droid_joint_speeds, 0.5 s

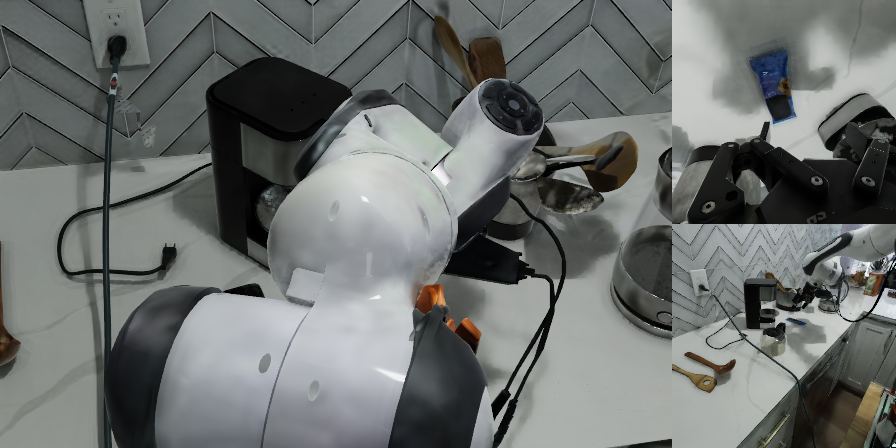R joints -21 11 -5 -111 29 138 -36, 632 -235 102, 39 16 -91, 12 97 22, 88. Camera -152 -35 879, 73 -10 -68, -12 -99 1

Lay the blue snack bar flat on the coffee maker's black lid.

[0.00, -0.05, 0.00, -0.12, -0.07, 0.16, -0.24, 0.00]
